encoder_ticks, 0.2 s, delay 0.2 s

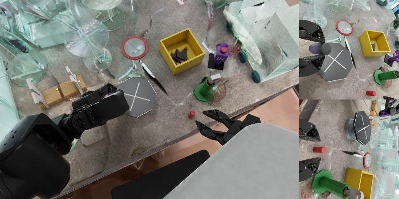R joints 56 -44 3 -141 -24 16 -9, 269 -175 66, 74 36 -56, 44 -90 0, 35. L joints -55 60 -68 -138 25 55 -22, 419 61 167, 39 -53 -75, -90 -6 -42, 27. Camera 171 56 836, 28 -12 -95, -38 -92 0
2688,1549,2078,444,1780,2228,1950,35,1424,2734,1277,473,2336,2676,1797,27

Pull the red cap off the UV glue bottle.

2699,1547,2070,437,1778,2227,1949,36,1297,2770,1040,513,1937,2488,1548,0
